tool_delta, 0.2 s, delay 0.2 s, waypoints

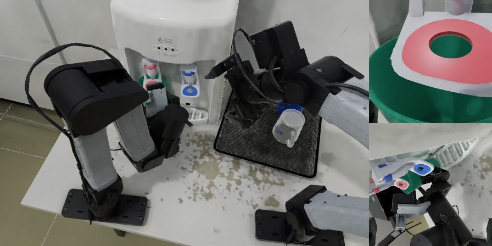R 82 493 425, -53 70 47, 47 71 -53, 97. L -92 628 524, -29 16 94, 96 -1 29, 92. Camera 719, 0 82 58, 100 0 0

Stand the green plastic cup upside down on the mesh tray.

R500499499500500500499 L501508502497500500501
